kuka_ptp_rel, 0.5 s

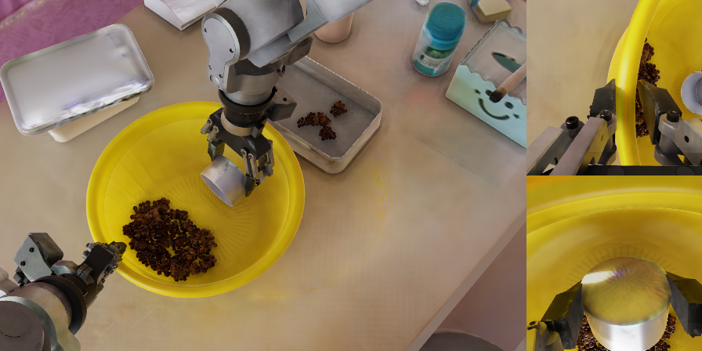R joints 15 61 -86 77 -139 33 34, 463 -68 57, 0 20 -98, -100 0 0, 64. L joints 12 -38 57 -89 -116 19 -12, 480 125 88, 34 -54 -77, 0 -82 57, 20. Camera 139 200 853, 33 -34 -88, -72 -70 0

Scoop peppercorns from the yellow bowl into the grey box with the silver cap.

R: PTP_REL {A1 -0.98, A2 1.03, A3 -0.16, A4 -1.88, A5 -0.19, A6 -0.86, A7 -0.14}
R: GRIP(23.2)
L: GRIP(0.0)
